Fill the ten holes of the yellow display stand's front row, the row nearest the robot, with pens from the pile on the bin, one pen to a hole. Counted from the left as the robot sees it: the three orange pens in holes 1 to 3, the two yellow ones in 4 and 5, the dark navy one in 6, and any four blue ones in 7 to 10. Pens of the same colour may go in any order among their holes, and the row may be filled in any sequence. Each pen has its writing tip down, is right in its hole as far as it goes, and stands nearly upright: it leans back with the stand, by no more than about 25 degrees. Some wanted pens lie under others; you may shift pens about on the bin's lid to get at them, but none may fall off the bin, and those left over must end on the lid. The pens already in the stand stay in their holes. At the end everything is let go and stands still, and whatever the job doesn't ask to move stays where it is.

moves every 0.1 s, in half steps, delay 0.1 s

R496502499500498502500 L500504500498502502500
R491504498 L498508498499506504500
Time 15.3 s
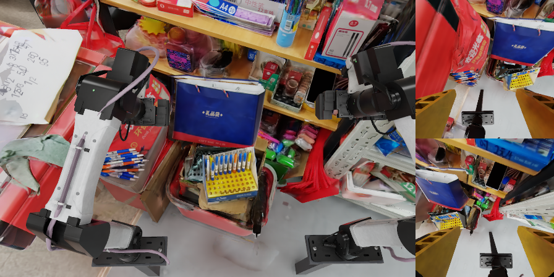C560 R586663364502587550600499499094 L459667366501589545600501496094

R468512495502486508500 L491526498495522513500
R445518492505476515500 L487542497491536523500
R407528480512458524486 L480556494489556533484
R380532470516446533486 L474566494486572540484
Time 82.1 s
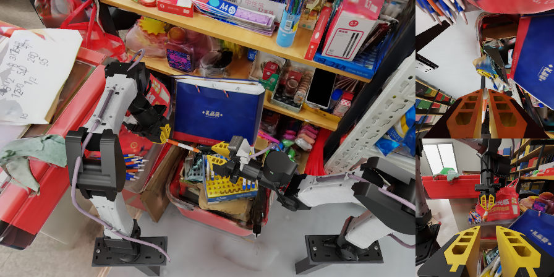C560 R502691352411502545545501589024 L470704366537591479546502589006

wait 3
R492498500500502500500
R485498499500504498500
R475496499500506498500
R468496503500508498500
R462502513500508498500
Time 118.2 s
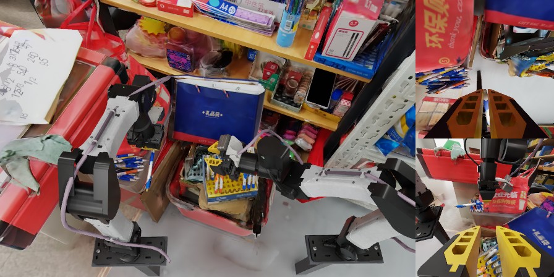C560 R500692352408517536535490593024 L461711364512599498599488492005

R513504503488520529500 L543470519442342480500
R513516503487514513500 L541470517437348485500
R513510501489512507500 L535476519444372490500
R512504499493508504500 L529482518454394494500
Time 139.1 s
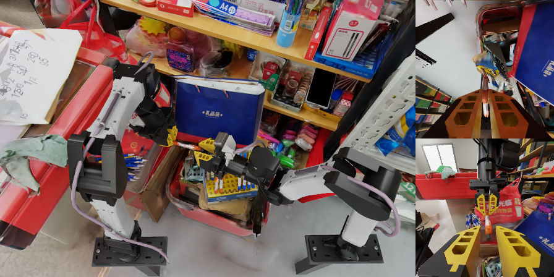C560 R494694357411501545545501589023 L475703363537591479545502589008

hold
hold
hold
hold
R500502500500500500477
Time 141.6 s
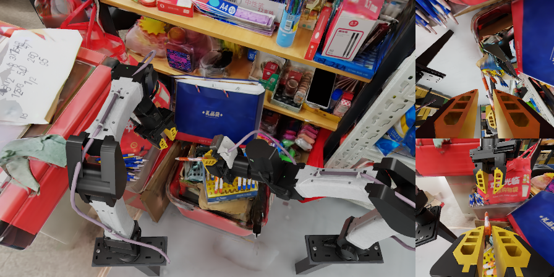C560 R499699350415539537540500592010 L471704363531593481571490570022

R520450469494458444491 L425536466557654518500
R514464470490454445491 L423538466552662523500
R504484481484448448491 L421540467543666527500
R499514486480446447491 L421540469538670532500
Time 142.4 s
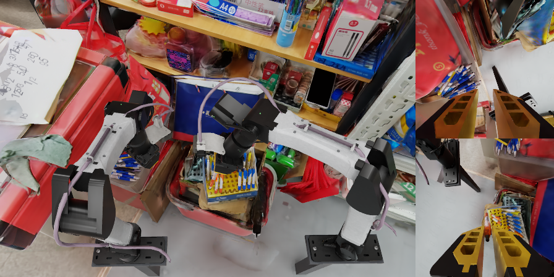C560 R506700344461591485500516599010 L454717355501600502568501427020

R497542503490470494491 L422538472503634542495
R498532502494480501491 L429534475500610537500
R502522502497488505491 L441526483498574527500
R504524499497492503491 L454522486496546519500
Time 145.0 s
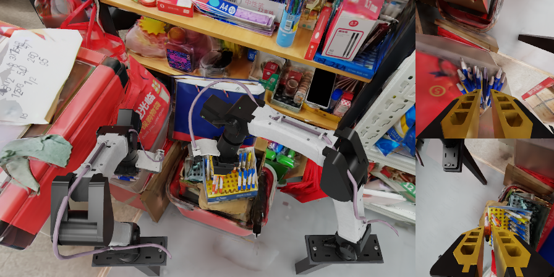C560 R505710345468591474485522596010 L441730357489598513492512401013

R493508506504500501491 L515504519500504490500
R494514508506500501491 L512500516501502494500
R494520512506500499491 L512498516501502494500
R494524512507500496491 L509498514
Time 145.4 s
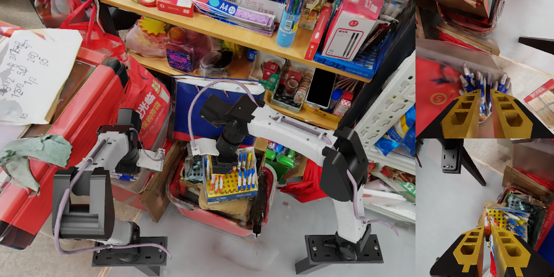C560 R504711346466591475484520597010 L441732358492599513491512401013

R496522511507500496491 L509498514
R498518511507500496491 L509498514
R501512506 L509498512
R501510504 L506496509
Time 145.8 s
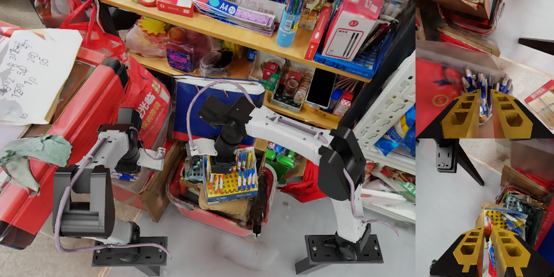C560 R503713348467592477485519597010 L442732359493599513491512401013

R500508502 L503498505
R500508502
R498508502
R498508502
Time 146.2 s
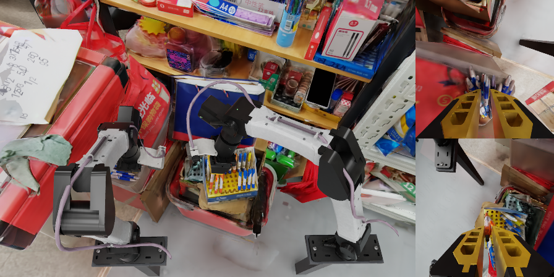C560 R503713348467592477485519597010 L443731360494599513491513401013

R500506502
R502504502
hold
hold
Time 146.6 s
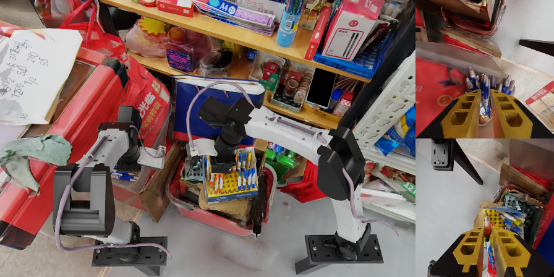C560 R503714349468592479485517597010 L443731360494599513491513401013

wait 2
R498498498 L504500501
R496498499498500502491 L511500502
R493500497 L519502502502500500500
R493502497 L525502501
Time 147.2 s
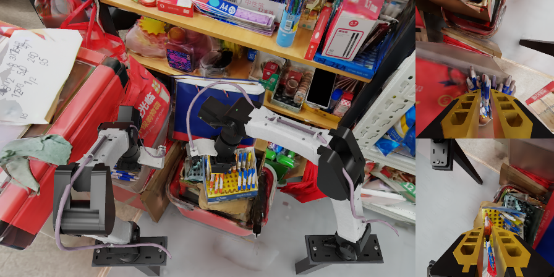C560 R503714349468592479485517597010 L443731360494599513490513401013

R497512497496500501491 L520504500
R499520494493500497491 L514506497
R499528494491500496491 L507510494496496501500
R499530494490500494491 L504514491494498501500
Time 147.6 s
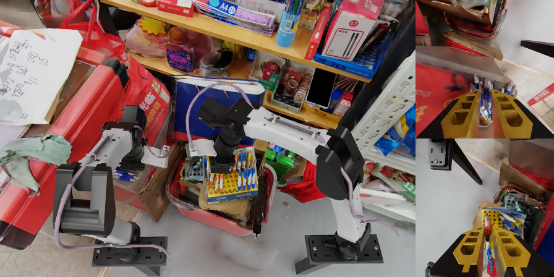C560 R503716349469592479485518597010 L446731361495599514489514402013

R499520494493500495491 L502516491494498501500
R499512494493500497491 L502514491494498501500
R499512494 L503510493
R499510494 L503508493
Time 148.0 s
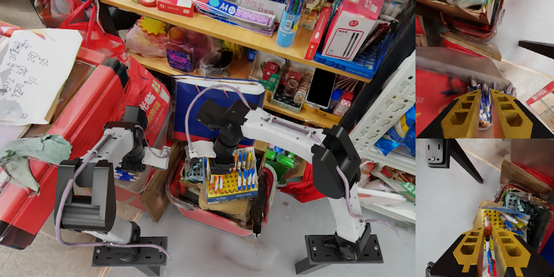C560 R503718349470593477486519597010 L446733360495599512489511401013

R499510494 L503504495
R499510494 L503502495
R497510495 L503502495
R497510495 L503502495
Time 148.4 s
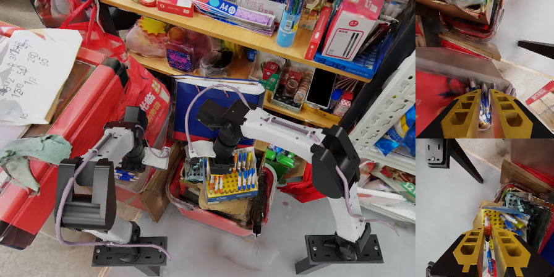C560 R503718349470593477486519597010 L446734360495599511489510401013

R499510494 L503504495
R499510494 L501502496
R499510494 L499502496
R499510494 L497502497
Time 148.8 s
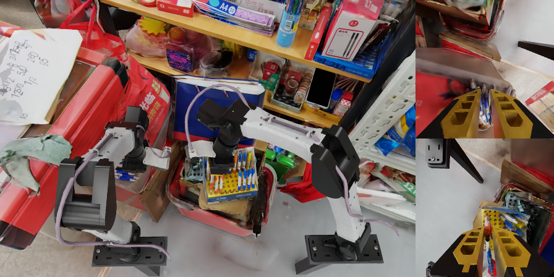C560 R503718349470593477486520597010 L447734360495599511489511401013

R499510494 L497502497
R499510494 L497502497
R499510494 L497502497
R499502496498500500491 L499502496
R500496498 L499502496
R500488498500500502491 L499502496
R500482500503500503491 L499502496
R500478500 L499502496
R500476498 L499502496
R497472497505498505491 L499502496
R495468497506498507491
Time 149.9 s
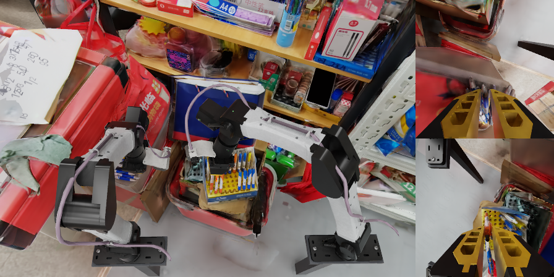C560 R503718349470592477486520597010 L446734360494599511490510401013

R497468497506498507491
R497468497505498505491
R497468495505498505491
R497468497506498507491
R495468497506498507491
R497468495505498505491
R497470497506498507491
R495470497506498507491
R498474500505500505491
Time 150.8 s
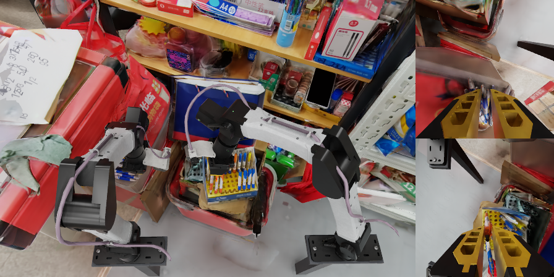C560 R503717349469592477485519597010 L446734359494599511490510401013

R500486500
hold
hold
hold
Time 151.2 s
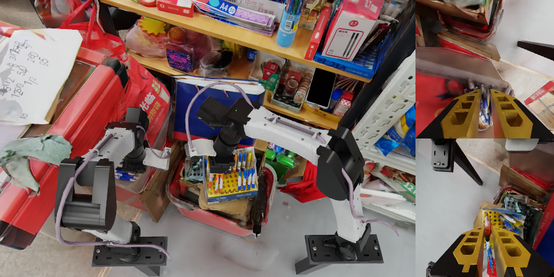C560 R502714349467592479485517597010 L446734359494599511490510401013

L500502500
R502500502 L500504500
R502500500
R502502500498500498491
R504510499497500497491 L501500504500500500493
R502520500495500495491 L501500506500500500493
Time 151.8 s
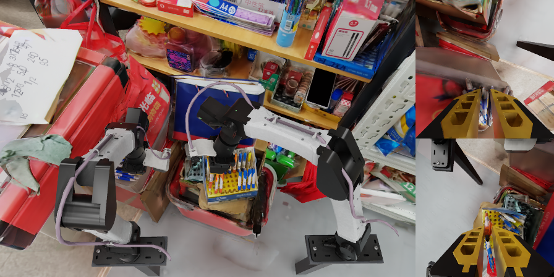C560 R503714349468592479485517597010 L446734359494599510490509401011

R500530500495500495491 L502494508504498499500
R502538500492500492491 L502486510506500499500
R502540500492500492491 L501474512512500497500
R502540500492500492491 L502462518518500498500
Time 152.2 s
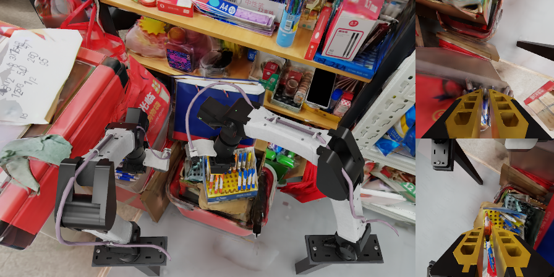C560 R503714348468592478485518597010 L446734359494599510490510401008

R500536500494500493491 L504458518520500498500
R500532500494500493491 L504464516518500498500
R502532500494500493491 L503476512512500497500
R500532500494500493491 L502484508506500499500
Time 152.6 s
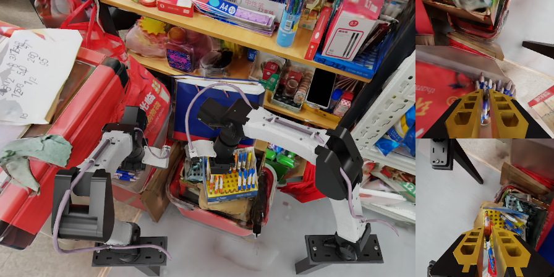C560 R503715348469592478485518597010 L446730361495598518490517402008

R500532500494500493491 L501490506
R500526500495500495491 L501490506
R498512502 L501490506
L501490506
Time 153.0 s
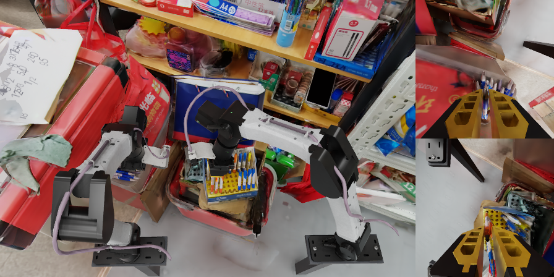C560 R503719348472593476485521597010 L446729361495598519490518402008

L501490506
L501490506
L501492506
L503494505
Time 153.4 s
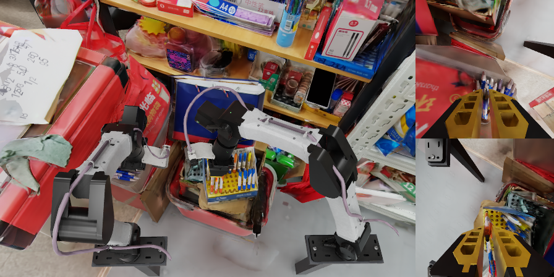C560 R503719348472593475485521597010 L447729361495598519490519402008

L501494506
L501494504
L500496502
hold
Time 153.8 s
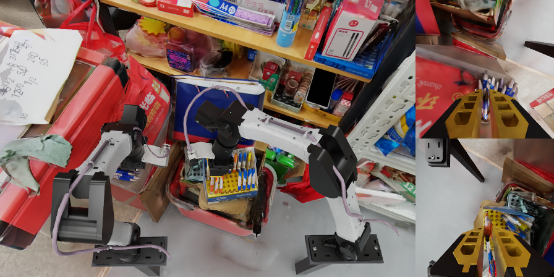C560 R503719348472593475485521597010 L447728362495598520490520402008

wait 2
R500504500500498500507 L494500508506494501500
R500508498 L487498515513488501500
R498516498498498500500 L472498529523476503500
R496522499496498499500 L454502533528464506500
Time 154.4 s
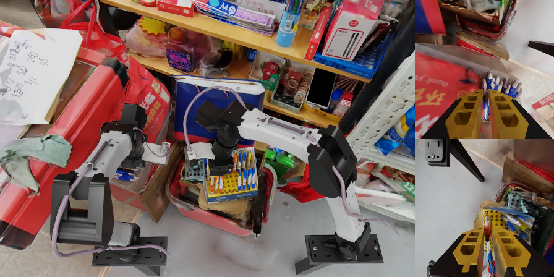C560 R503720348472593475485521597011 L447726365496596526491526404008

R497530497494498499500 L445510527526458506500
R495532495494498499500 L441516519524456505500
R495524495 L455518508515466505500
R495520495496500501500 L467516499507476505500
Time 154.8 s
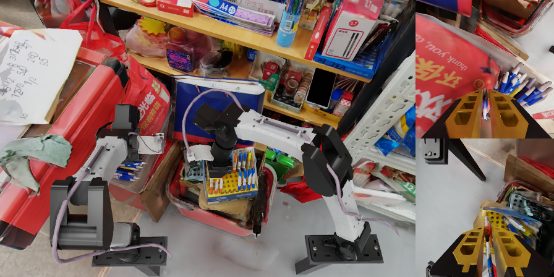C560 R502723348473592473484524596011 L441725372490591541507542410008

R497514497 L476522493499486506500
R499510496 L479528488495490505500
R499508496 L480536486491490506500
R499508496 L482542484487492505500
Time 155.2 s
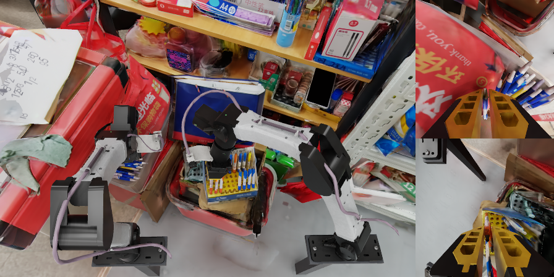C560 R502725348473592472484524596011 L439725373488589543512544411008

R499508496496500501514 L484542483487492505500
R501508496496500501514 L486538485489494505500
R503508495498500498508 L487530487493494504500
R503506495 L487528487493494504500
